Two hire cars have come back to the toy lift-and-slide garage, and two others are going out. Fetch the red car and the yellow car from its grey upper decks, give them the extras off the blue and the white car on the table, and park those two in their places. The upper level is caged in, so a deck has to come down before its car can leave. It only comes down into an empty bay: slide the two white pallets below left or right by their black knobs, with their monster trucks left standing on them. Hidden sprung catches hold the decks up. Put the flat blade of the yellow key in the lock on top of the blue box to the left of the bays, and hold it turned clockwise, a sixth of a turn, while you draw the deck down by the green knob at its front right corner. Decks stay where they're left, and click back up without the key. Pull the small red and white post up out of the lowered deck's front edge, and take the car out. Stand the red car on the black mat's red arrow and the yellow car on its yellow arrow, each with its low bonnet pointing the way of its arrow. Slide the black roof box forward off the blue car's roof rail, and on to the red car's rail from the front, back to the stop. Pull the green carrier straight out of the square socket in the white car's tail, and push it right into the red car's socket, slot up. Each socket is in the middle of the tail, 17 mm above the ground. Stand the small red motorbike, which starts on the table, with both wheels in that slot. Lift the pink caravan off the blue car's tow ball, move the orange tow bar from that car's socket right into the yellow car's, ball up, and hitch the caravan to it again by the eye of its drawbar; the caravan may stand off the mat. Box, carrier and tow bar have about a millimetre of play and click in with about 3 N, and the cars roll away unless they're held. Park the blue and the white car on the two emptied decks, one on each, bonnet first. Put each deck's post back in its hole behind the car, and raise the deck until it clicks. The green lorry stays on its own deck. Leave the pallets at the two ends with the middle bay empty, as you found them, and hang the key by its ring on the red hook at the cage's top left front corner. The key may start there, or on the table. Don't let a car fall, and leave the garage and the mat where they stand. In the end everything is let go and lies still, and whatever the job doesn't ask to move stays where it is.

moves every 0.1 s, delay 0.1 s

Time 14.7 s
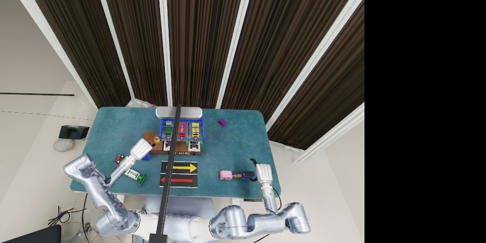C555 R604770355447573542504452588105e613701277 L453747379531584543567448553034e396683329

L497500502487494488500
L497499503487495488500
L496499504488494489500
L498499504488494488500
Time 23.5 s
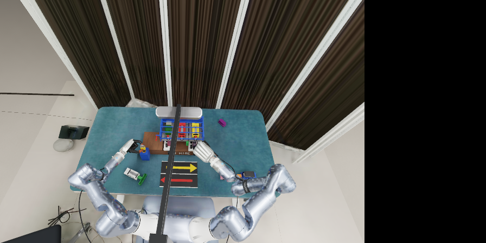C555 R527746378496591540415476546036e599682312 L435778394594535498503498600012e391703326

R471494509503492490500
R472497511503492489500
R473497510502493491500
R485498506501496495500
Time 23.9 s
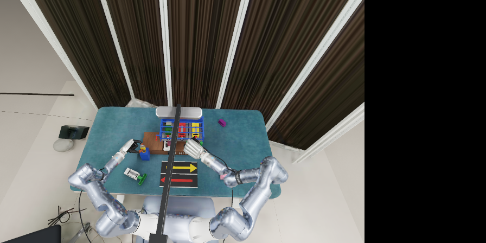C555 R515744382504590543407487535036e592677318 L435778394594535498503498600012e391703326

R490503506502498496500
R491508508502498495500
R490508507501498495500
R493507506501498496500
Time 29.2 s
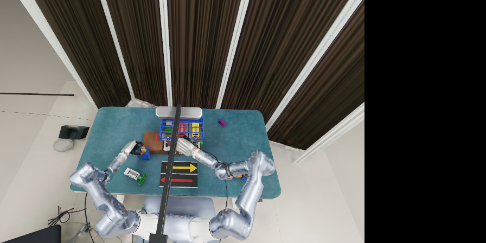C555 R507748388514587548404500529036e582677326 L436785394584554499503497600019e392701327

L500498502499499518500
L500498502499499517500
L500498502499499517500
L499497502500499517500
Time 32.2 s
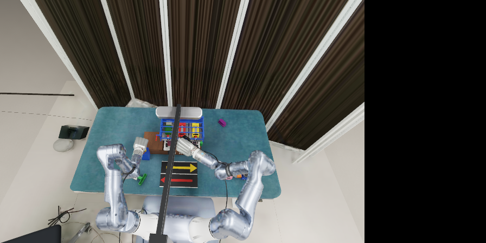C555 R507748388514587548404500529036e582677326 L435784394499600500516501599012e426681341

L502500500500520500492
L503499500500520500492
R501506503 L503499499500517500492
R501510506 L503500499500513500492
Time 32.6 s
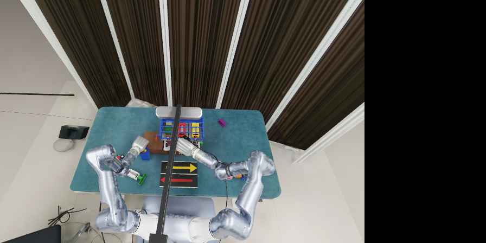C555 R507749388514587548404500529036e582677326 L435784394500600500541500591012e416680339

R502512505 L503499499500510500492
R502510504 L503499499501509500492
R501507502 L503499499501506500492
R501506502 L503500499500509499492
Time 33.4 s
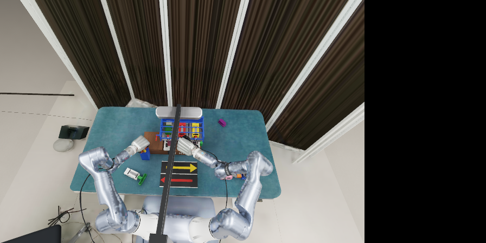C555 R508754392514587548404500529036e582682327 L435784394499600500565501576012e409681337

R500503500500500500471 L504499498501520500492
R500502500500500500471 L504500498501521500492
R500501499500500500494 L504500498501521499492
R501501500500500500495 L504499497501520499492
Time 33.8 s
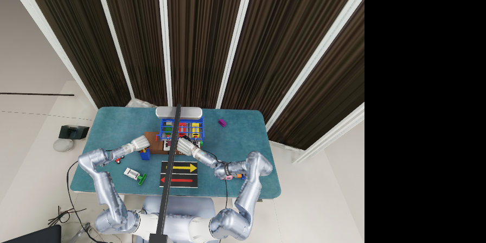C555 R508755392514586548404500529016e582683328 L435784394499600500583501556012e408686337

R501501500500500500495 L504500497500520500492
R501501500500500500495 L504500497500520500492
L504499497501512499492
L504500496500504499492
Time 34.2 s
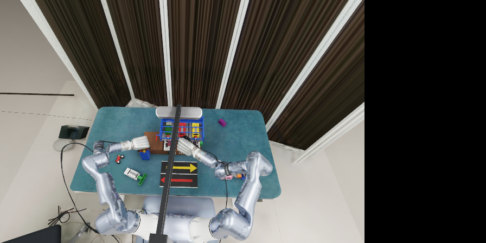C555 R508755392514586548404500528016e582683328 L436784395499600500594501534012e407695337

L503499497
L503499497
L504499497
L504499497
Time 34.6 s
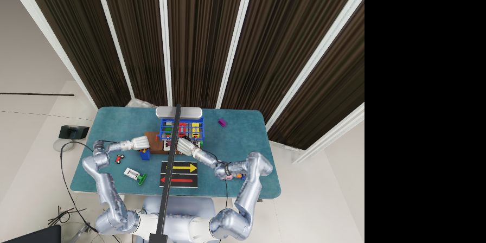C555 R508755392514586548404500528016e582683328 L436784395499600500594501533012e407696337

L503499497
L503499497
L504499497
L504499497
L503499497
L503499497
L503499497
R500503500 L504499497
R500506500 L504499497
R500514500 L503499497
R500520500 L503499497
R500528500 L503499497
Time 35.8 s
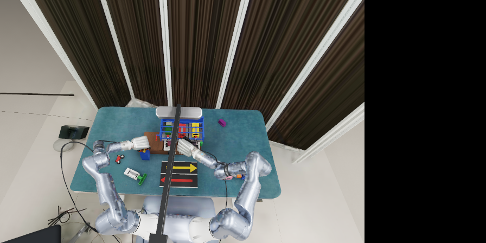C555 R508759392514586548404500528016e582687328 L436784395499600500594501533012e407696337

R500534500 L503499497
R500536500 L503499497
R500536500 L503499497
R500534500 L503499497
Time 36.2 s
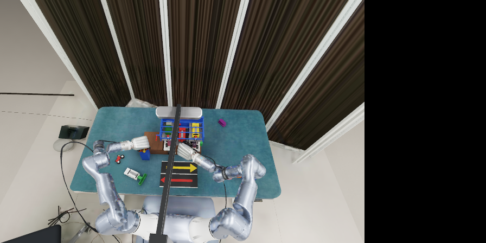C555 R508772392514586548404500528016e580698329 L436784395499600500594501533012e407696337

R500530500 L503499497
R500523500 L503499497
R500518500 L503499497
R500516500 L503499497
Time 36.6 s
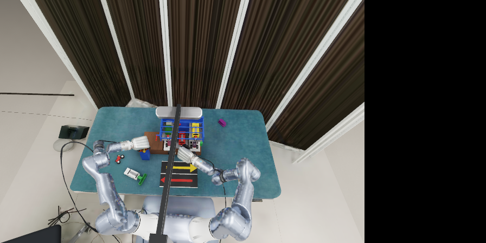C555 R508783392514586548404500528016e578707329 L436784395499600500594501533012e407696337

R500514500 L503499497
R500509500 L503499497
R500507500 L503499497
R500508500 L503499497
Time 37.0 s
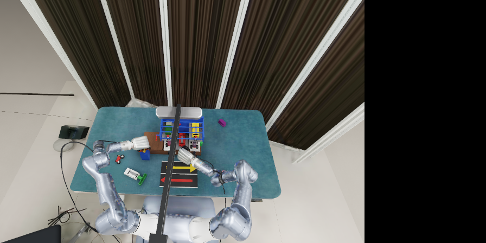C555 R508787392514586548404500528016e576711329 L436784395499600500594501533012e407696337

R500508500 L503499497
R500506500 L503499497
R500505500 L503499497
R500505500 L503499497
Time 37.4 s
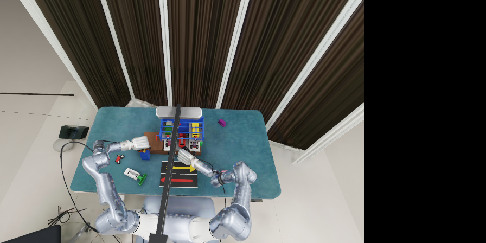C555 R508790392514586548404500528016e575713328 L436784395499600500595501533012e407696337

R500505500 L503499498
R500503500 L503499498
R500503500 L503500498
R500503500 L503500498
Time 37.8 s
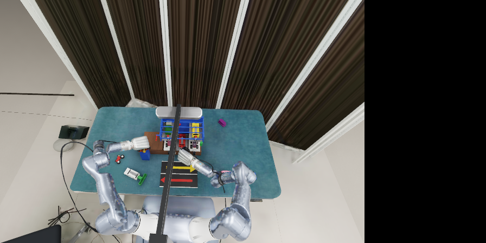C555 R508791392514586549404499528016e575714328 L436784394499600500595501533012e407696337

R500503500 L503499498
R500503500 L503499498
R500503500 L503499498
R500503500 L503499498
R500503500 L503500498
R500503500 L503500498
R500503500 L503499498
R500503500 L503499498
R500503500 L503499498
R500503500 L503499498
R500503500499500499521 L503500498500493499492
R500503500499500499521 L503500498500486499492
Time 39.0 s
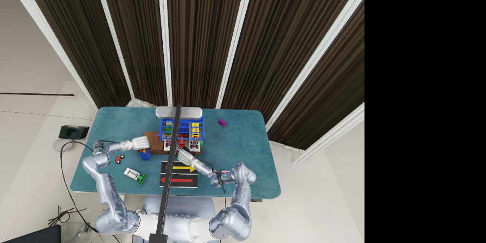C555 R508791392514586549404499528017e575715328 L436784394499600501594501534012e407694337

R500502500499500499511 L503499499499482499492
R497498500 L502499499499481499492
R496487494 L502499499499481499492
R494477489 L502500500499481498492
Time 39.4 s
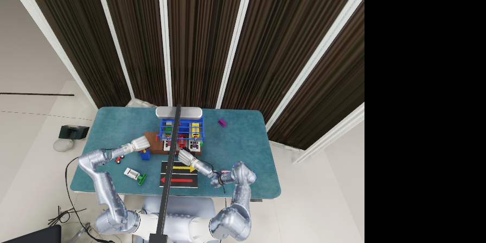C555 R509792391516587548404501529027e575714328 L436784394498600501583501556012e407685336

R489474493504496501500 L502500500499481498492
R487477499508492500500 L502500500499480499492
R485484507512488499500 L502500500498480499492
R485491514513487499500 L501500500498480498492
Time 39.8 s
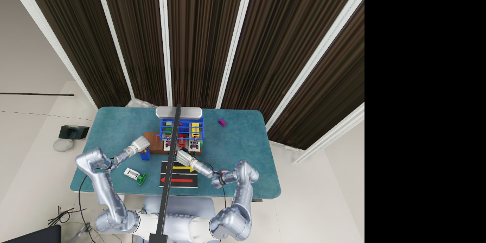C555 R505784389512583554402500522027e577711329 L436784394498600501565500576012e407681336

R486496517514487498496 L501500500499481498492
R485496515514488498500 L501500500499482499492
R489497510510492498500 L501500500499488499492
R493500508505496499500 L501500500500490499492
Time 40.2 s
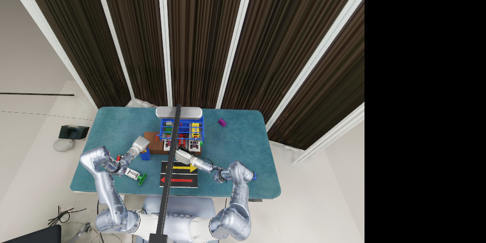C555 R501783395505573568400500507027e571714330 L436784394499600500545500589012e411680337

R495503508502498500500 L501501500500490499492
R495503507 L501501500499490499492
R495502505 L501500500499492500492
R495502505 L501500500500491500492
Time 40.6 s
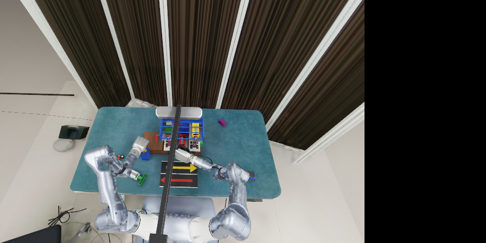C555 R501785398504571570400501505027e568718330 L436784394499600500532500595012e415681339

R496502505 L501501500500490499492
R496502505 L501501500499489499492
R496501504 L501500500499491499492
R496499501 L501500500500488499492
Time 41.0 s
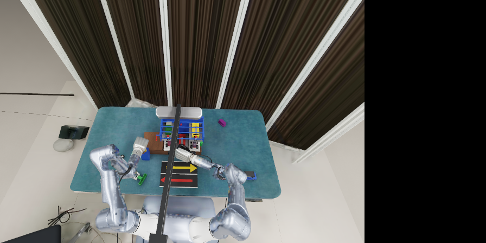C555 R501787401504571570400501505027e566720329 L435784394499600500519500598012e420682340

R495498499 L501500500500483500492
R495497499 L501500499500489500492
R496497499 L501501500499496499492
R496497499
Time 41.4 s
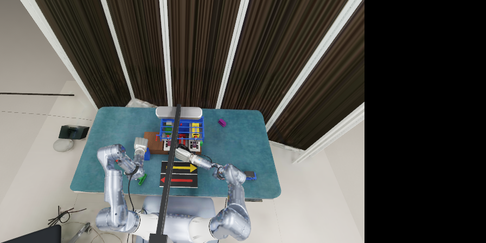C555 R501787401504571570400501505027e565721329 L435784394499600500504500600012e426683342

R496497500
R496497500
R497497500
R497498499
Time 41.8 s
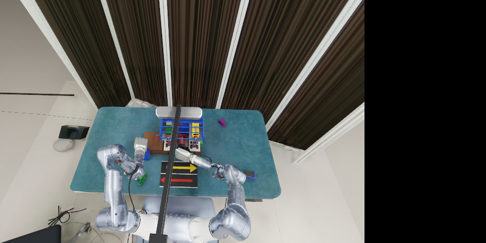C555 R501787401504571570400501505027e565721329 L435784394499600500503500600012e426683342

R496498499
R496498499
R497498499
R497497499
R497497499
R497497500
R497497500
R497497500
R497497500501498500495
R497497500501498500495
R497497500501499500495
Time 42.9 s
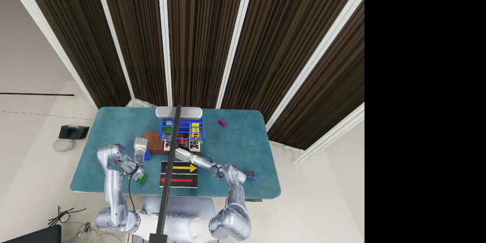C555 R501787401504571570400501504025e565721329 L435784394500600500503500600012e426683342

R496498499501499501495
R496498499501499501495
R496498499500499500495
R497498499500499500495
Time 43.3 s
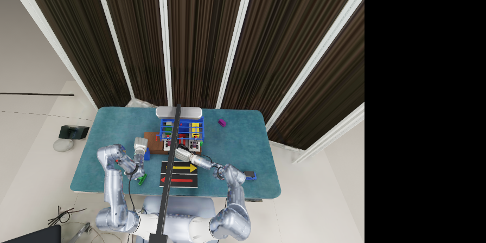C555 R501787401503571571400500504015e565721329 L435784394500600500503500600012e426683342

R497497499501499500495
R498497500501499500495
R498497500500499500495
R497497500500499500495
